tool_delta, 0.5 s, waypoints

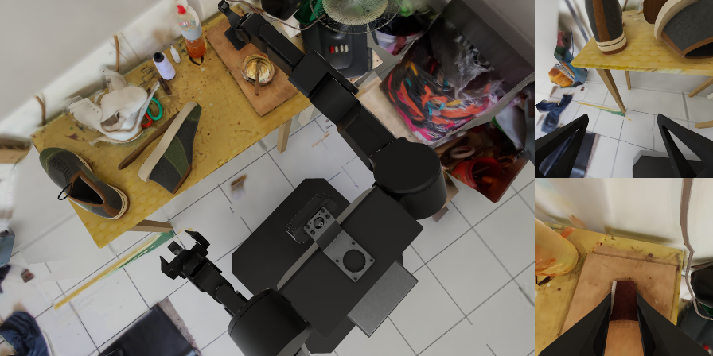R -111 1079 661, -41 84 37, 68 0 74, 34. L -278 1085 -27, -68 54 49, 65 14 75, 99. Base. Camera 1106, 0 99 16, 100 0 0

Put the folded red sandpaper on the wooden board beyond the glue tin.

R500500500500500500530 L500500500500500500500 B500500500
